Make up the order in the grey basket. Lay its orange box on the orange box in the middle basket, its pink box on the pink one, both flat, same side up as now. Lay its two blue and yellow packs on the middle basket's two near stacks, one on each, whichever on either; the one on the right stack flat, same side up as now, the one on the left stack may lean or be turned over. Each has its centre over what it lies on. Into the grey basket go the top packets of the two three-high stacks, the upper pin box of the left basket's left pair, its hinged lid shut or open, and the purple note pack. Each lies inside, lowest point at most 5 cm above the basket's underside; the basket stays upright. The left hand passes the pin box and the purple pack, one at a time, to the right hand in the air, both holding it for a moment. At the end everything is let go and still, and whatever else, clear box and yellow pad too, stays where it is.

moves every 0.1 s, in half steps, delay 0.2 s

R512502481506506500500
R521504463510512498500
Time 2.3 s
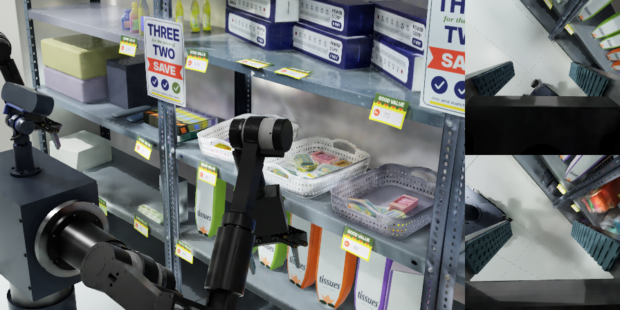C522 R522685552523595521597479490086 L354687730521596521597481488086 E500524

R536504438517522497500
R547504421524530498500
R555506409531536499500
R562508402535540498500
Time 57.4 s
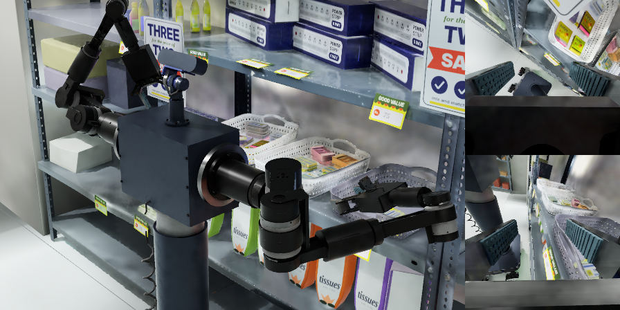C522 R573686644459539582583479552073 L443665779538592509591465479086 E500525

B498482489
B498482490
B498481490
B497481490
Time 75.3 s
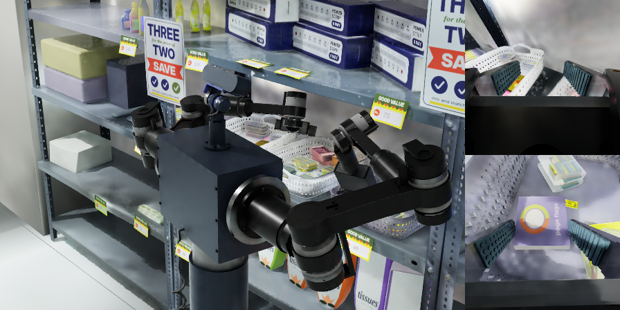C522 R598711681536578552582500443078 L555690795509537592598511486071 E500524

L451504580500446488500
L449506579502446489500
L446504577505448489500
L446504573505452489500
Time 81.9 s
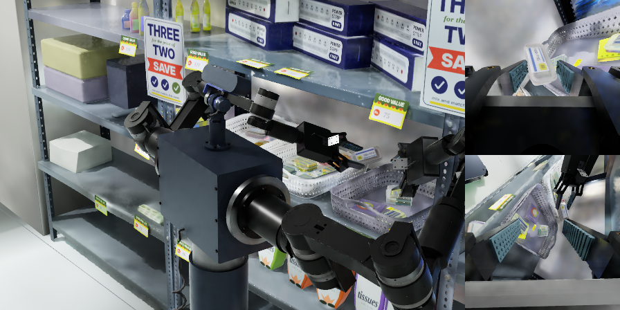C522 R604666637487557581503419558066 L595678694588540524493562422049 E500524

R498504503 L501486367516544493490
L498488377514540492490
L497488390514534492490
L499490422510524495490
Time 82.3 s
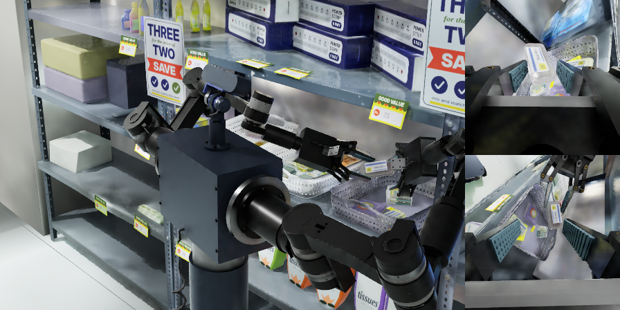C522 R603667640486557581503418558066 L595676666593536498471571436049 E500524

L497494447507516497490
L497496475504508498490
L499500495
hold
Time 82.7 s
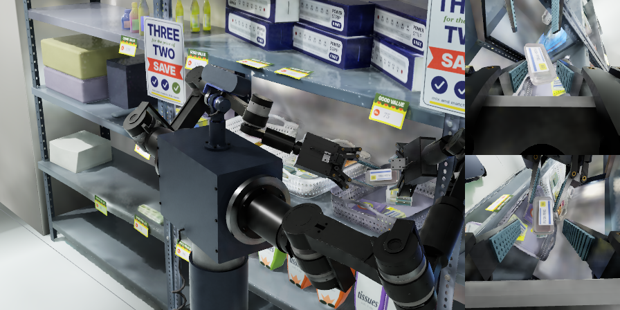C522 R603667640486557581503418558066 L595674650593533485464577447049 E500524

hold
hold
R498506511503502499500
R496512521
R497516524
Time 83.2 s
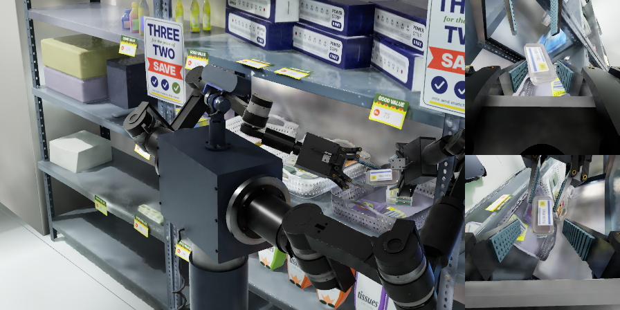C522 R603668640486557581503418558066 L595674650593533485464577447049 E500524

R497516524
R496516521
R496514518
R498508511500500500470
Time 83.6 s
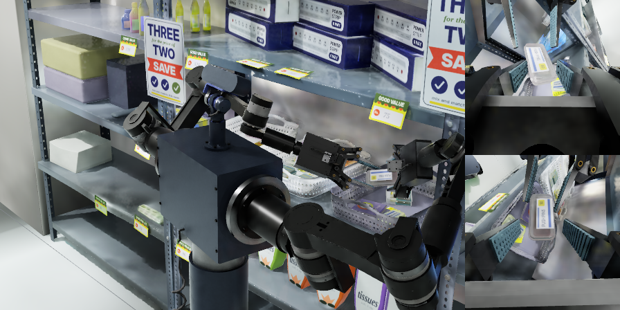C522 R603671645487556582503418557066 L595674650593533485464577447049 E500524

R498504503500500500470
R500502500500500500479
R500500500500500500492
R500500500500500500492
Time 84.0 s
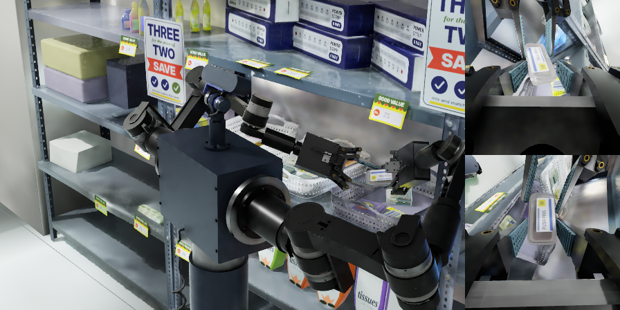C522 R602672647487556582504418557045 L595674650593533485464577447049 E500524

R500500500500500500492
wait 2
L500500500500500500518
L500500500500500500518
L500500500500500500516
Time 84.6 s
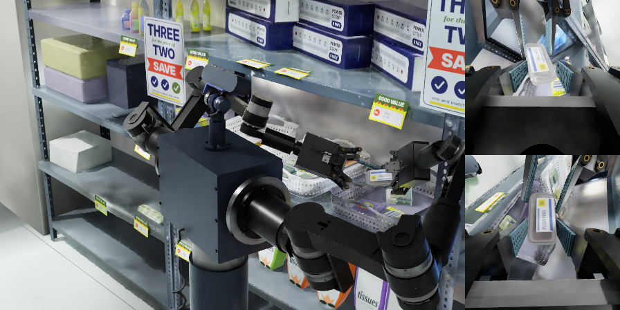C522 R602672647487556582504418557045 L595674650593533485464577447050 E500524

L500500500500500500505
hold
hold
hold
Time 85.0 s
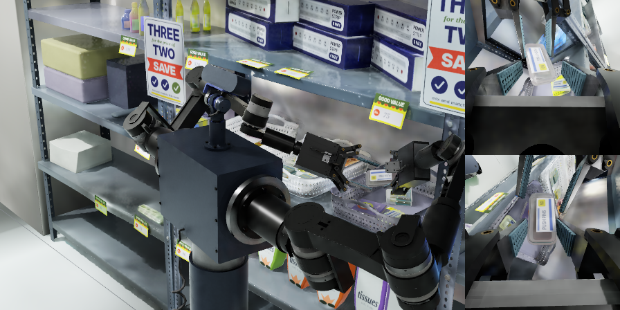C522 R602672647487556582504418557045 L595674650593533485464577447065 E500524

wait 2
L479492504
L458486507
L469492528496492502500
L484498546492486505500
R501506505497508505490 L503508568488478504500
R501512510493514512490 L521516588486470503500
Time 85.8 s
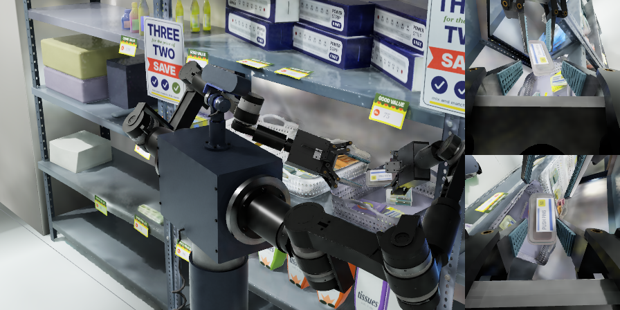C522 R602672647487556582504418557045 L589672654593534487465576445065 E500524

R501518514489524519490 L523514593486470503500
R500522519486532527490 L520512594486472501500
R498526522487536529490 L512506596484474500500
R497528524487540529490 L505500596483476501500
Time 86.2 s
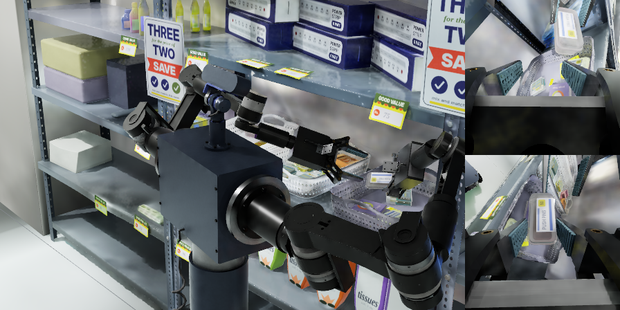C522 R603676649492560579524424560045 L592675672593536503476568431065 E500524

R497526524488540528490 L495492597484474504500
R495524523488542528490 L486488597485474505500
R493524524491542527490 L481484594484474507500
R493524524493542526490 L478482594484472507500
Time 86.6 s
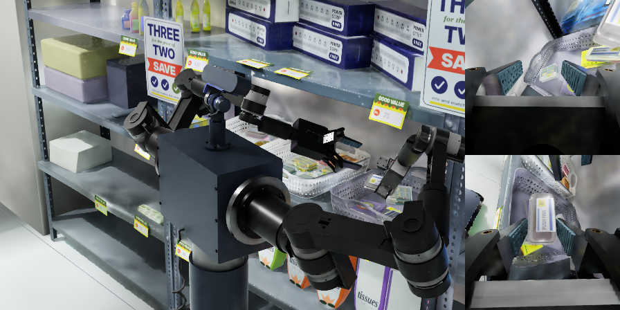C522 R602682655502568573564443551045 L592674696590539518491558419065 E500524

R493524524494544525490 L475482590484472507500
R492522525495544523490 L473482587486474508500
R492520525498542522490 L479484565490480505500
R491520527500544523490 L485488544492486502500
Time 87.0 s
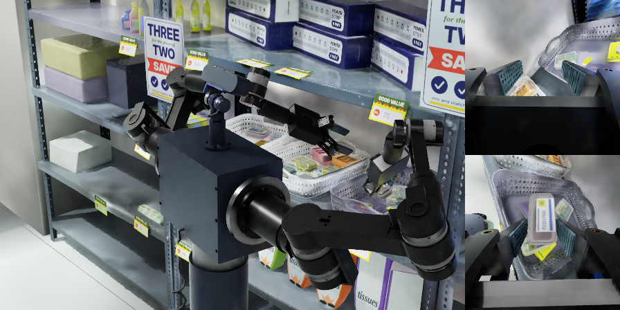C522 R601687659511572569587459529044 L587671712584546530504549413065 E500524

R491520527501546522490 L491494523496492502500
R490518529502544520490 L499498506
R488518530505546519490
R489520533506548520490
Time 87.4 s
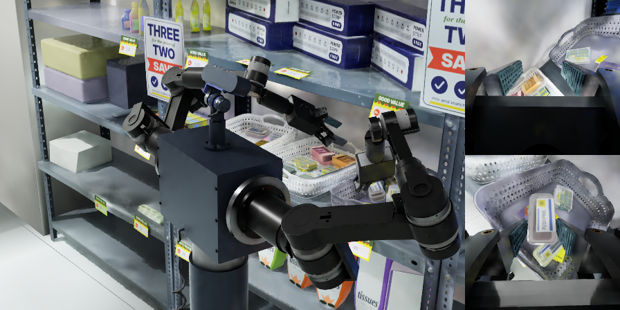C522 R599691666522575562597479490044 L584669721579550535511545411065 E500524

R490520536507546519490
R492522537508544517490
R492526540510532511490
R494530541510524503490
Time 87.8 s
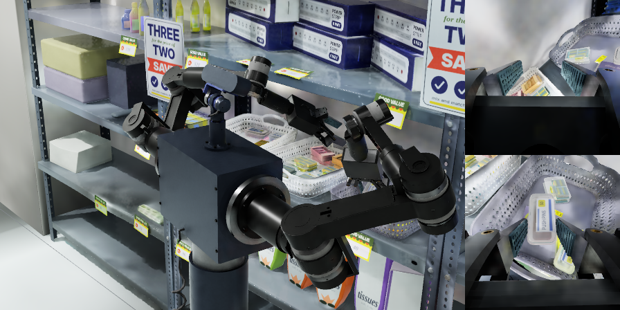C522 R597694672532575558590495457044 L584669721579550535511545411065 E500524

R498540527503512502490
R500548512
R504542505
R502534504
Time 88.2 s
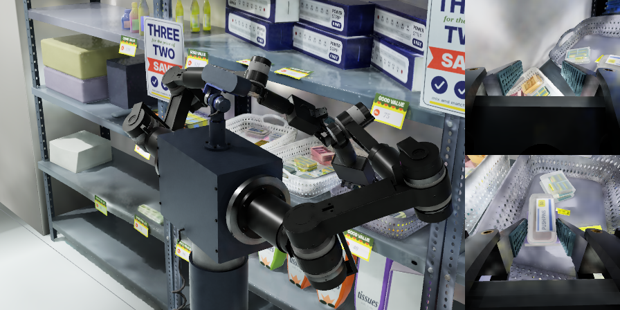C522 R597703679538574556583500444044 L584669721579550535511545412065 E500524

R501518503499500502514
R500504500499500502513
R500500500500500500510
hold
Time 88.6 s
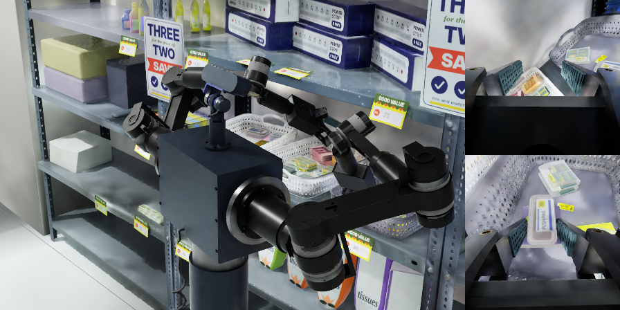C522 R597707680537574556583501444053 L584669721579550535511545412065 E500524

hold
hold
R497478498
R496456495
R490440482505500496500
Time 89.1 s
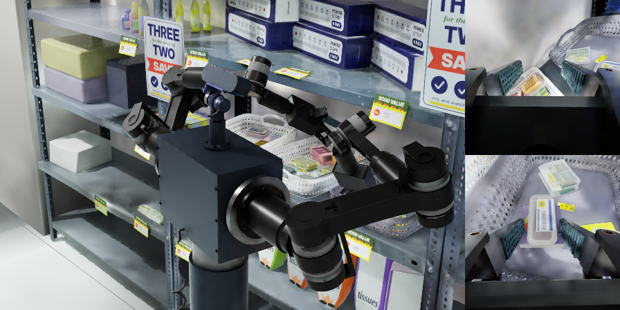C522 R597706679536575556583501444055 L584669721579550535511545412065 E500524

R479434469507500493500
R481444470509500494500
R487456476509500496500
R494476487
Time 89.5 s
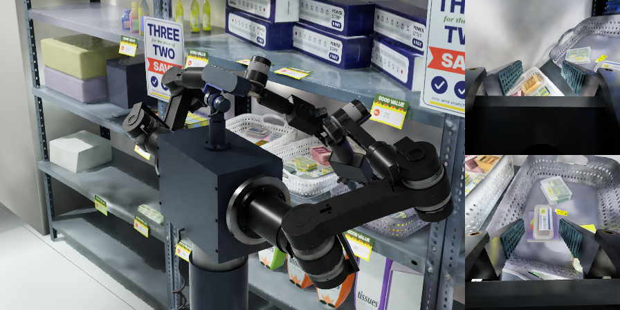C522 R594695675539571558583500444055 L584669721579550535511545412065 E500524

R499492497
hold
hold
hold
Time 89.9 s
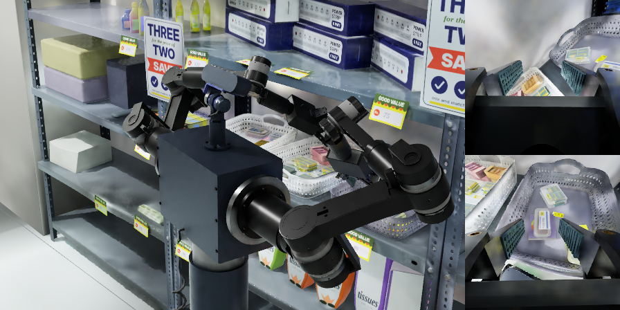C522 R593690673540569560583501444055 L584669721579550535511545412065 E500524

hold
hold
hold
hold
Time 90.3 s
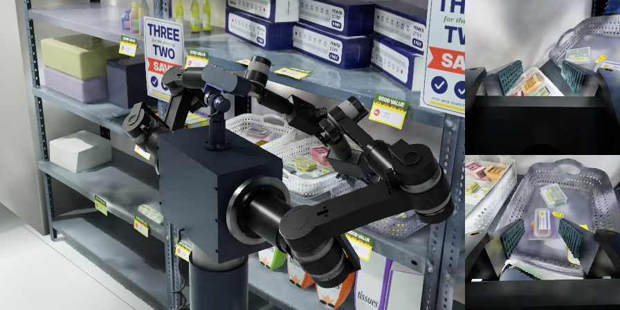C522 R593690673540569560583501444055 L584669721579550535511545412065 E500524

hold
hold
hold
hold
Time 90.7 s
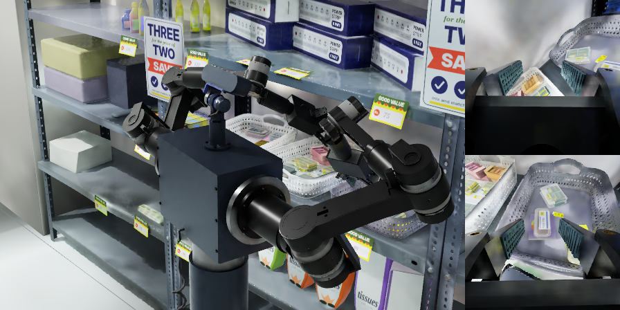C522 R593690673540569560583501444055 L584669721579550535511545412065 E500524

hold
hold
hold
hold
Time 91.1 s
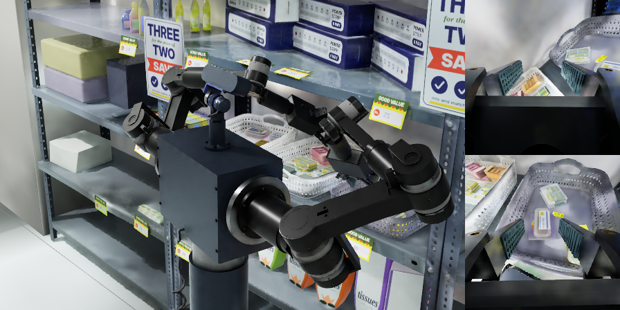C522 R593690673540569560583501444055 L584669721579550535511545412065 E500524

done
